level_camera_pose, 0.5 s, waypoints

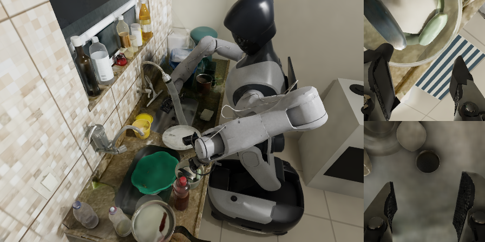R -60 1048 1136, -6 100 -7, -80 0 61, 52. L 83 830 538, -11 96 27, 93 0 38, 45. Camera 1129, 1 71 71, 100 -1 0
R485762534494600493420500561052 L521708384489596527593500538045

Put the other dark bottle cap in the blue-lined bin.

R485762534494600493421500561053 L521703385489596527593500538045
